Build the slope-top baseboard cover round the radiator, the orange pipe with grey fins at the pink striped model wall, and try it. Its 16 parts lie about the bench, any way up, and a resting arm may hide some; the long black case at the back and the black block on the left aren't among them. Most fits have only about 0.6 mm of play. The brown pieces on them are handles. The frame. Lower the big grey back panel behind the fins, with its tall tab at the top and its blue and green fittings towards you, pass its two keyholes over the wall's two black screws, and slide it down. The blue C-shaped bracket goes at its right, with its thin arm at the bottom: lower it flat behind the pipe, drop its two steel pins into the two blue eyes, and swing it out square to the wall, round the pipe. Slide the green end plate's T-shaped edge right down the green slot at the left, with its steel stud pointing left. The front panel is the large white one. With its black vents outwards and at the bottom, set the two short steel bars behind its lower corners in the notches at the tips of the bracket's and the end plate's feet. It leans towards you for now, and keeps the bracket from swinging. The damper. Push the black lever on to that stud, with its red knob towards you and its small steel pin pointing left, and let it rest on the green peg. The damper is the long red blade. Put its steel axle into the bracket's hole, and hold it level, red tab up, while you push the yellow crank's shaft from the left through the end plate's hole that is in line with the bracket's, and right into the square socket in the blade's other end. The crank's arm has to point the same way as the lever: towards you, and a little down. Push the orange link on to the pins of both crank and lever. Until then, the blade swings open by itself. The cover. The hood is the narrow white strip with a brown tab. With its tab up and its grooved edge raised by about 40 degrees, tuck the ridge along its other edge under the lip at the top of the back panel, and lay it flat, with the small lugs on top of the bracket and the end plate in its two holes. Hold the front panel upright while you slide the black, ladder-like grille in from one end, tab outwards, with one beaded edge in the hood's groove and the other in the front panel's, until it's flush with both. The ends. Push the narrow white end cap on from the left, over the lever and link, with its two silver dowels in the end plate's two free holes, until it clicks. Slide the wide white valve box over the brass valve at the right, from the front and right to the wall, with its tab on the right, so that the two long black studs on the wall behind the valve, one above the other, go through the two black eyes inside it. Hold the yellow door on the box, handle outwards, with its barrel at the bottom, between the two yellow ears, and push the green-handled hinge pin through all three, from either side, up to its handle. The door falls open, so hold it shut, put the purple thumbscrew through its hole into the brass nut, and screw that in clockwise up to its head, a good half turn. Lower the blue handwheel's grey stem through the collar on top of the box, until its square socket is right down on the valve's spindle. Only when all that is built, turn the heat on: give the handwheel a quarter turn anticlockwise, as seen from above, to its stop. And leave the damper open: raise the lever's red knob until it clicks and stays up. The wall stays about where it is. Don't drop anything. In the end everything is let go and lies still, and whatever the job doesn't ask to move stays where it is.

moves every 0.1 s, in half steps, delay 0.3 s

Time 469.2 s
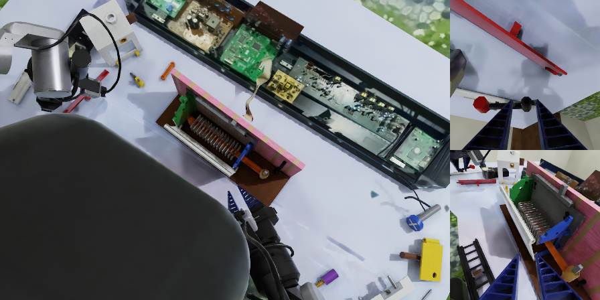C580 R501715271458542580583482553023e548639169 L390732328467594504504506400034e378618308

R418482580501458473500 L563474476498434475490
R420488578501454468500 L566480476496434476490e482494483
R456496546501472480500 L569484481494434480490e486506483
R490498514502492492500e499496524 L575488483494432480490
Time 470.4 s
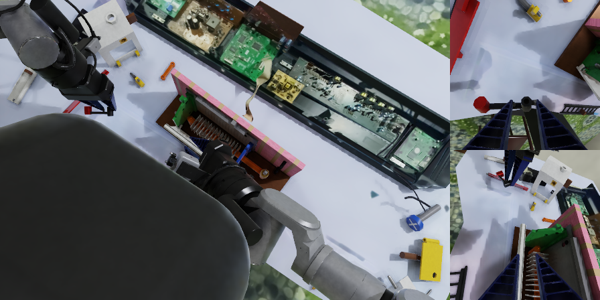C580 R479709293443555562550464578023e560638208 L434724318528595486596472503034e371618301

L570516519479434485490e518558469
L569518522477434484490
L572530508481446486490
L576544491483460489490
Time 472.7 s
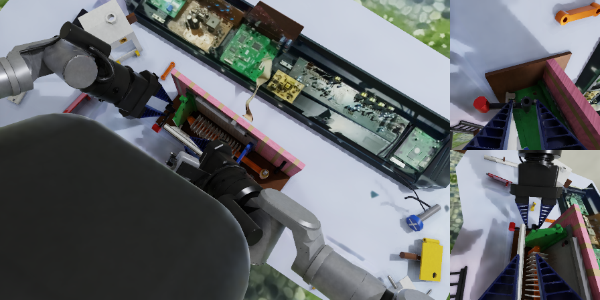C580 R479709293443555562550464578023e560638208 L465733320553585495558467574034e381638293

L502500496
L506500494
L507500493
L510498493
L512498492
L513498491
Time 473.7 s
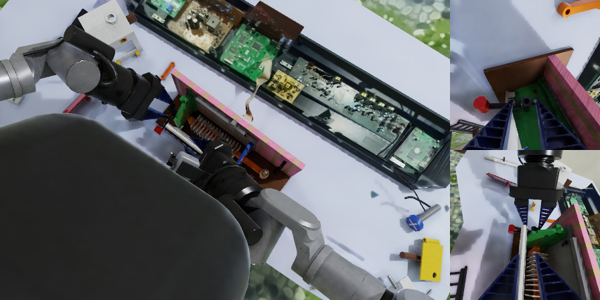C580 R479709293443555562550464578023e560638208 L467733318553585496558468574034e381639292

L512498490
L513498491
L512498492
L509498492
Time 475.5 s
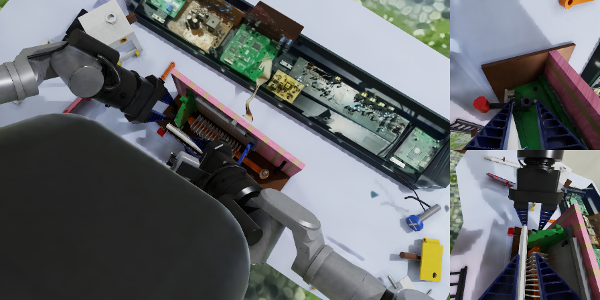C580 R479709293443555562550464578023e560638208 L468733317552585496559467574034e382639292

L509498492
L507498493
L507498493
L509498492
L504500495
L502502499
hold
L503502498
L505502497
L505500497
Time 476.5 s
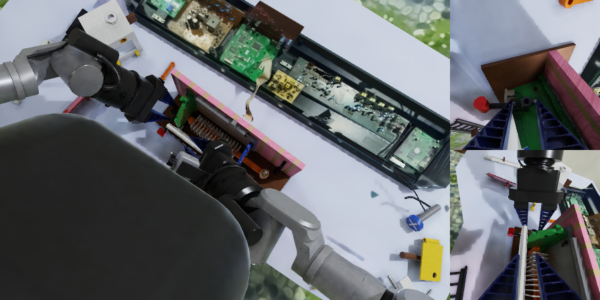C580 R479709293443555562550464578023e560638208 L468733317553585495558467574034e382639292

L505500497
L504498495
L506498494
L506498494
L505500492
L506500491
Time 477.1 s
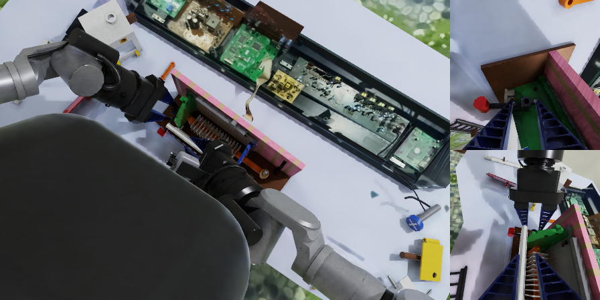C580 R479709293443555562550464578023e560638208 L468733317553585496559467574034e382639292

L506502491
L506502491
L507502493
L507504493
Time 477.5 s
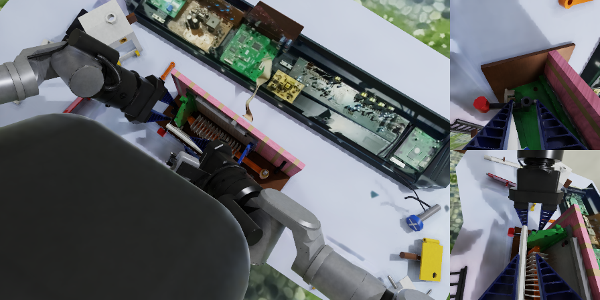C580 R479709293443555562550464578023e560638208 L468733317553585496558467574034e382639292

L508502495
L507500496
L507500496
L507498496
L506498494
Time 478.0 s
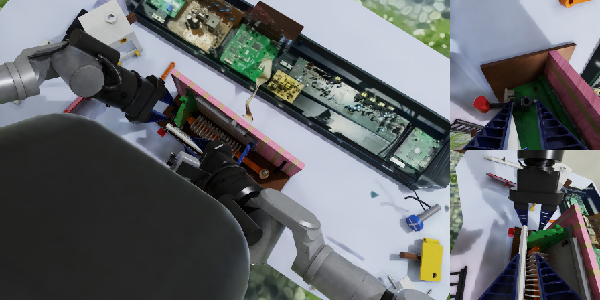C580 R479709293443555562550464578023e560638208 L468733317553585496559468574034e382639292

L506496494
L506498494
L507500493
L507500493
L507500493
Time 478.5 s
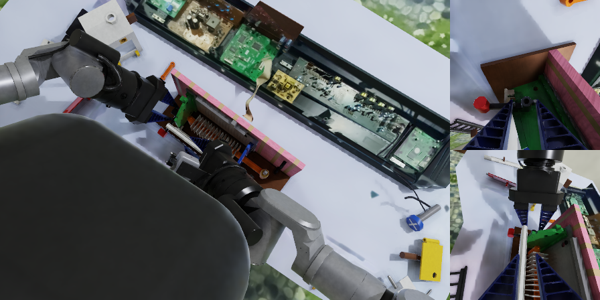C580 R479709293443555562550464578023e560638208 L469733317553585496559468574034e382639292

L507500493
L507500493
L500500500
hold
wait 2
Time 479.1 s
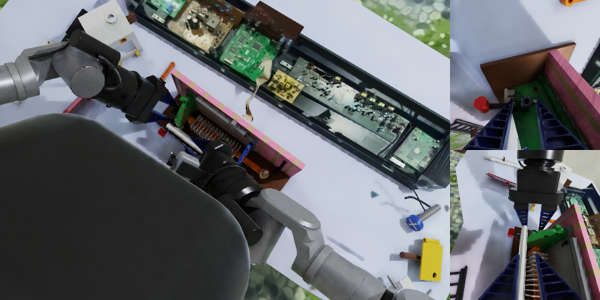C580 R479709293443555562550464578023e560638208 L469733317553585496558467574034e382640292

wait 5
L501500497
L501502494
L501502494
L500502493501500502490
L500502493
L501500490
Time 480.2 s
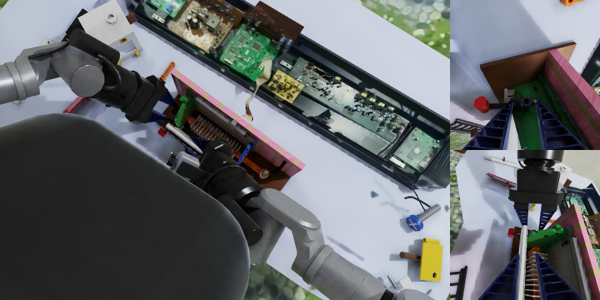C580 R479709293443555562550464578023e560638208 L469733317553585495559467574034e382640292

L502500489
L501500490
L501500490
L501500490
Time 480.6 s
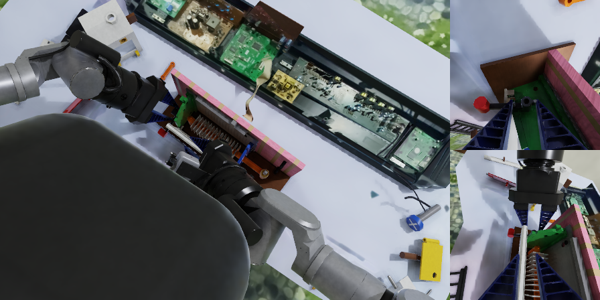C580 R479709293443555562550464578023e560638208 L469733317552585497559467574034e382640292

L502502492
L502502492
L502502492
L502502492
L502502492
L500502493
L499502491498496501490
L497504492497494502490
L497504492497494502490
L496504493
L497504492
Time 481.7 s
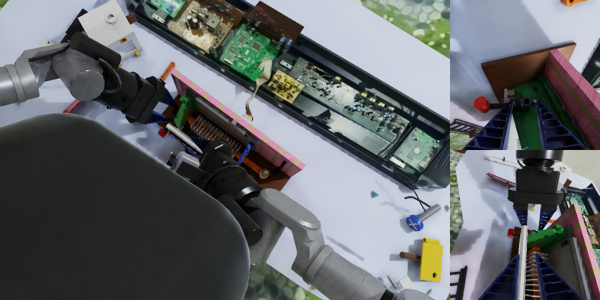C580 R479709293443555562550464578023e560638208 L469733316552585497557468576034e382640291

L500504493
L499504491
L499504491
L501504490
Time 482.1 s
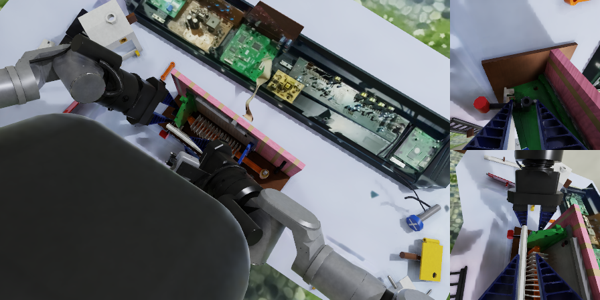C580 R479709293443555562550464578023e560638208 L469733316552585498556468577034e382640291

L499504491
L499502491
L499502491
L499504491
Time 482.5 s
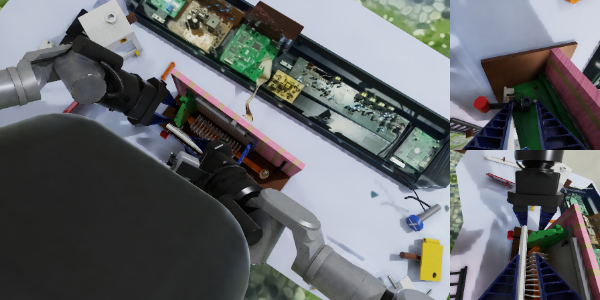C580 R479709293443555562550464578023e560638208 L470733316552586498556468577034e382640291

L499504491
L499502491
L499502491
L499504491
L499504491499504503490
L499506491499508503490
L498506494498510501490
L497506492498510501490
L500500500500500500490
L500500500500500500490
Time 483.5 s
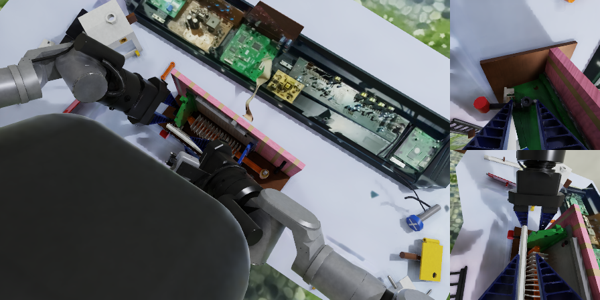C580 R479709293443555562550464578023e560638208 L470733316551586496559468574034e383640292

hold
hold
hold
hold
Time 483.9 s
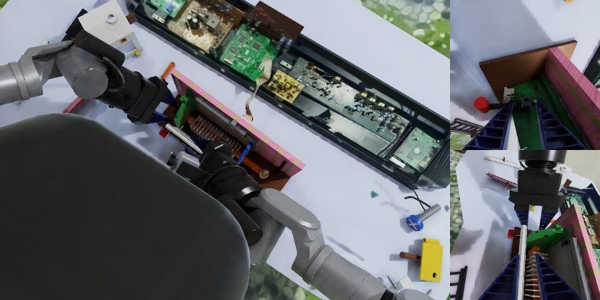C580 R479709293443555562550464578023e560638208 L469733316551586495560469574034e383640293

hold
L498502497500502500490
L496502498500504500490
L495502496
L495504496498504501490
L495504496
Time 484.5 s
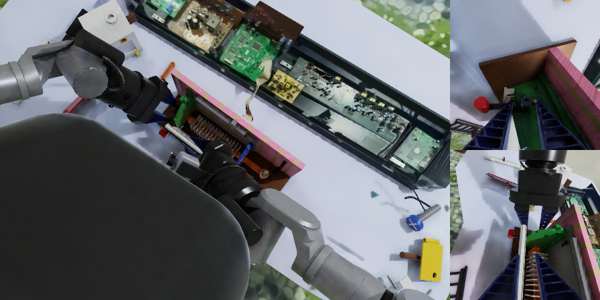C580 R479709293443555562550464578023e560638208 L469733316551586495561468573034e383640293

L495504496498504501490
L495504496498506501490
L495504496503504498490
L495504496507498496490
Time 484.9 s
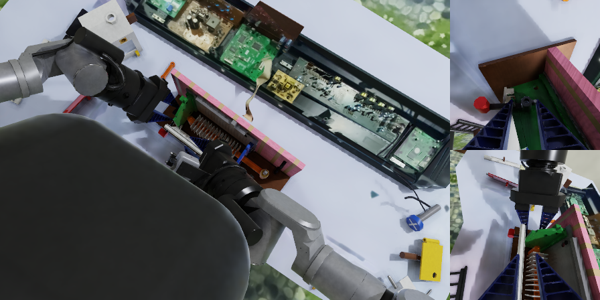C580 R479709293443555562550464578023e560638208 L469733317551586494562468571034e383639293

L496504493507496496490
L497504495507496496490
L497504495508496495490
L495504496507496493490
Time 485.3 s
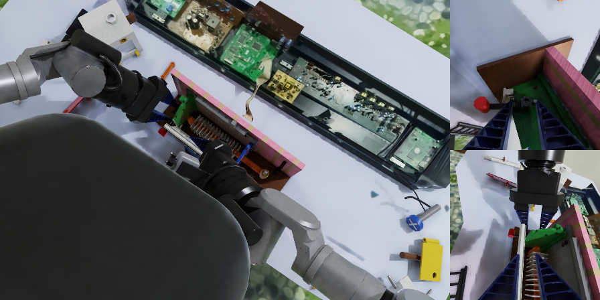C580 R479709293443555562550464578023e560638208 L469733317554584497561463570034e382640292

L495504496
L495504496
L495504496
L495504496
